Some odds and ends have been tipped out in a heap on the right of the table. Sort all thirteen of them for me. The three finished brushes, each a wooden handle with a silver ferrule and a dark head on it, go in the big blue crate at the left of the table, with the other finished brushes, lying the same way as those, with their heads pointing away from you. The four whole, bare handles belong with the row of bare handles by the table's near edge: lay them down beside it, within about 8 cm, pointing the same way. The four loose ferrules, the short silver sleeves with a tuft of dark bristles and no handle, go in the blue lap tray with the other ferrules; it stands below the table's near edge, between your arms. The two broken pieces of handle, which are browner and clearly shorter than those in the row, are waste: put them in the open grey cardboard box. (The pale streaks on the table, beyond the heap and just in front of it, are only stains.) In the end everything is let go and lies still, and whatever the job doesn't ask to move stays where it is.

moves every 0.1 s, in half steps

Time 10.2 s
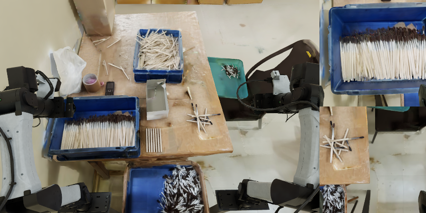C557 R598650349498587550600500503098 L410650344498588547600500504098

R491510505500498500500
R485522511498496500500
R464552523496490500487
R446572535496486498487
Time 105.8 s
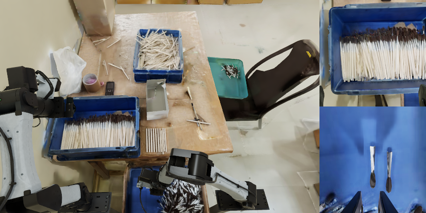C557 R494774300479598501508501600019 L410650344498588547600500504098

R513316531501500508500
R529318529500500504500
R552332525
R577350532497498490500
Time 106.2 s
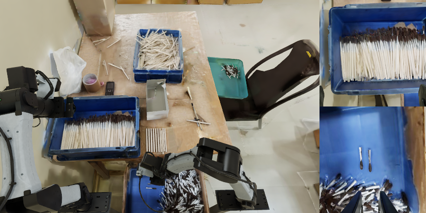C557 R494745307473596504510499600019 L410650344498588547600500504098

R589360541495498485500
R603378556494498483500
R610388571494498483500
R610408585493498485500
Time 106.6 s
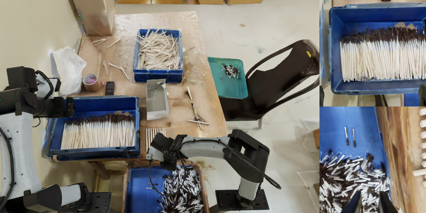C557 R509727320480598503514499599019 L410650344498588547600500504098

R612424593495496485500
R611446599495494487500
R609458601495492487500
R607468605495492489505
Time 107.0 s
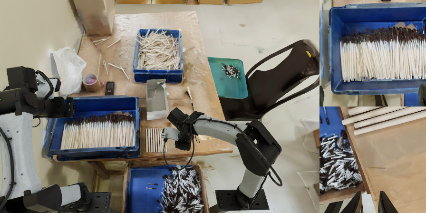C557 R526720340487599503519500598020 L410650344498588547600500504098

R602476606495490487505
R604488606493490485500
R605492602493490485500
R599490596495492485500
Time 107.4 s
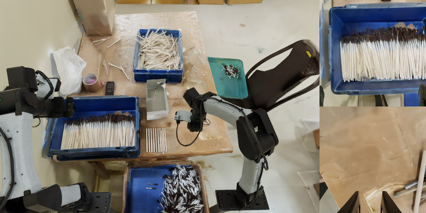C557 R543718360492600502521500598023 L410650344498588547600500504098

R592488587495492485500
R574488567495492487500
R563490552495492489500
R546492526493492491500
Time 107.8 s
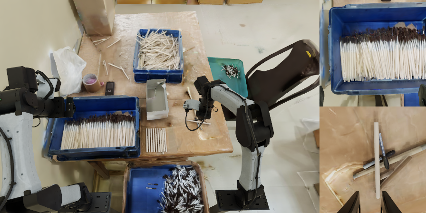C557 R554718375497600502521499598023 L410650344498588547600500504098

R533492513493494493500
R518492500494494495500
R511492495496496496500
R509494491
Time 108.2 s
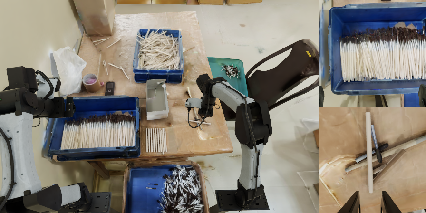C557 R556718376499600501520500598023 L410650344498588547600500504098

R507494493
R507494495
R505494494
R505494494
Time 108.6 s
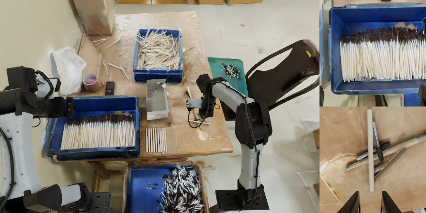C557 R557718376500600500519500598023 L410650344498588547600500504098

R504494496
R502494500
R502494502
R502494502
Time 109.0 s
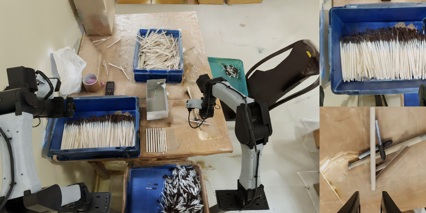C557 R557718375500600499519501598023 L410650344498588547600500504098

R500494502
R500494502
R500494502
R498494502
R498496502
R500496502
R500496502
R500496502
R500496502
R500496500
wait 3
R504514498
R508534499
R510562497500500502495
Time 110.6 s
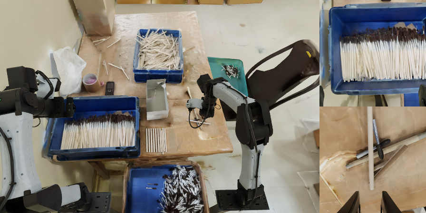C557 R558719375500600500519500598022 L410650344498588547600500504098

R511580495498500500495
R504574498
R498566504
R498564502
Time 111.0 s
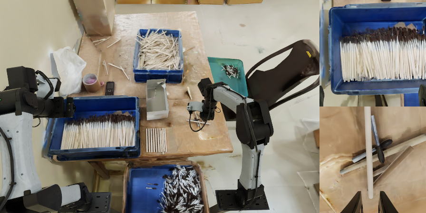C557 R559724376499600502520498598019 L410650344498588547600500504098

R498568496
R501570490492498499500
R501566488492498499500
R501556488492498499500
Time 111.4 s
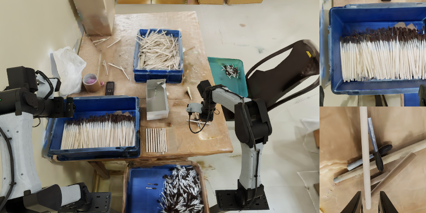C557 R559728376499600503519497598019 L410650344498588547600500504098

R501550488492498499500
R501544488492498499500
R501544486490500499500
R502544484490500499500
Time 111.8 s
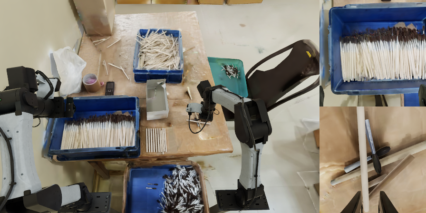C557 R559729377498600504519497598019 L410650344498588547600500504098

R504544482490500499500
R504538484490500499500
R501520490494500499500
R496506500
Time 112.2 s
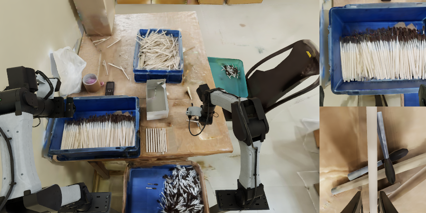C557 R560734375500600499519501598019 L410650344498588547600500504098

R496498502
R496496502
R498496500
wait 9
R500498500500500500495
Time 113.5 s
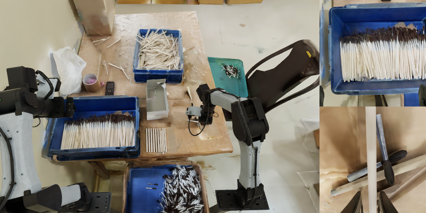C557 R559734375499600499519501598018 L410650344498588547600500504098

R500498500500500500495
R500498500500500500494
R500498500500500500495
R500498500500500500495
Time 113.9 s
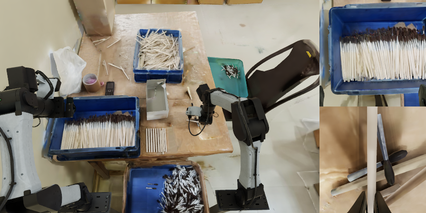C557 R559734375499600499519501598009 L410650344498588547600500504098

R500498500500500500495
R498498502500500500495
R500498502500500500495
R500490502
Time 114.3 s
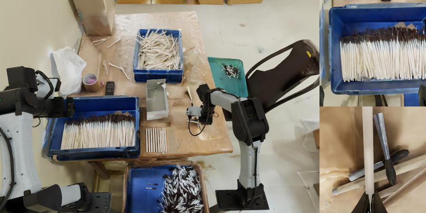C557 R559734374499600498519502598005 L410650344498588547600500504098

R500480504
R498454504502500500507
R496430504
R482406496
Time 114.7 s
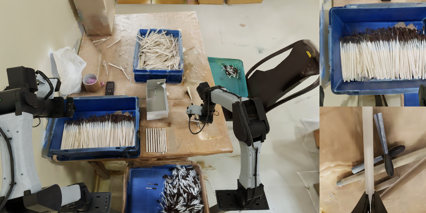C557 R559729375500600498519502598005 L410650344498588547600500504098

R471390487
R462416476
R461450468
R477482472
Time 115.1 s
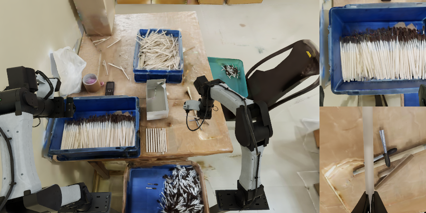C557 R553717373499600500517500599005 L410650344498588547600500504098

R492494483
R499494494
R500496496
R500496498
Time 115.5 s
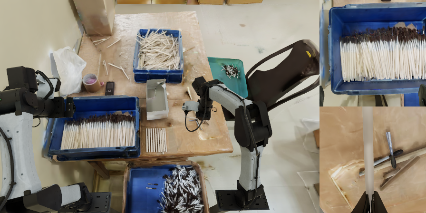C557 R553717371500600499518501598005 L410650344498588547600500504098

R500496500
R500496498
R500496500
R500496500
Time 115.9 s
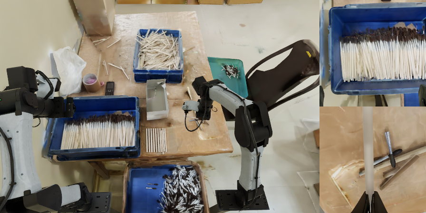C557 R553717371499600499519501598005 L410650344498588547600500504098

hold
hold
hold
R487502491500512500500
R474504481500524500500
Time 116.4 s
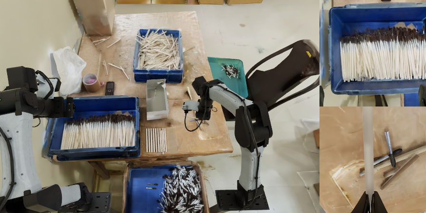C557 R552717371499600499522501598005 L410650344498588547600500504098

R436508460500556500500
R403510446502586500500
R374512436504616500500
R362514433506636501500
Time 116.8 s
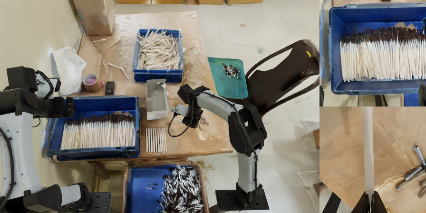C557 R536718360501600498555501584005 L410650344498588547600500504098

R364514435506646501500
R371520439506650503500
R392540455504634502500
R406564471504618502500
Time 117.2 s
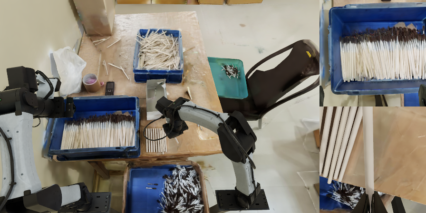C557 R516719347500600500593500536005 L410650344498588547600500504098

R437584490502584500500
R459588504502556500500
R477572514504534500500
R489560515502520500500
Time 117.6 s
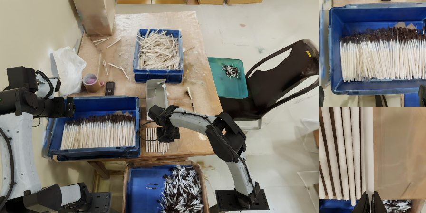C557 R510728345500600500600500509005 L410650344498588547600500504098

R495546512502510498500
R497540510500506498500
R499536508
R501536506
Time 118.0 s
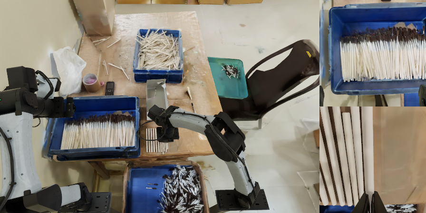C557 R509729346499600501600501506005 L410650344498588547600500504098

R501534506
R502534504
R502528504
R500516504
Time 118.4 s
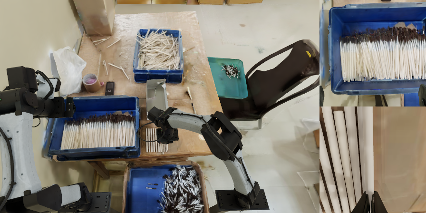C557 R510733346500600500600500506005 L410650344498588547600500504098

R499504506
R500498504
R502498504502500498514
R502498502502500498509
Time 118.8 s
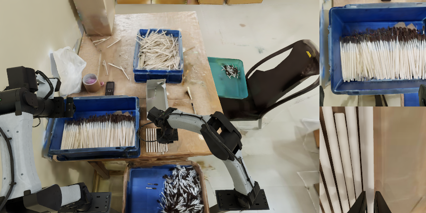C557 R509733346500600500600500506013 L410650344498588547600500504098

hold
hold
hold
hold
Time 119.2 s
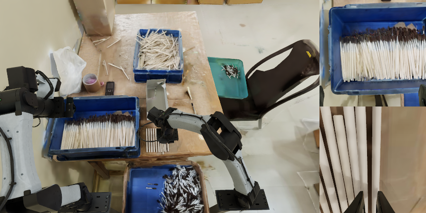C557 R510733346501600501600499506015 L410650344498588547600500504098

R500482500
R500468500
R505426507500492500500
R509388513500486502500
R538386540502448502500
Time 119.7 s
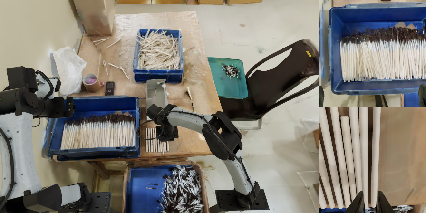C557 R510727348502600500599498510015 L410650344498588547600500504098

R572398563502412504500
R601432578500384502505
R607460583498366500505
R597472580500354500506
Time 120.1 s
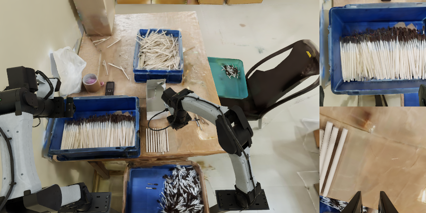C557 R525719361501600500585499553020 L410650344498588547600500504098

R587476579500348502500
R575484574500354502500
R572494567498362502500
R560502550494382499500
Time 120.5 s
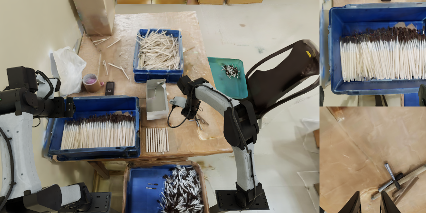C557 R539717375500600502537498593022 L410650344498588547600500504098

R549504537494398499500
R530500523494422501500
R517498512494442501500
R506498503496462502500
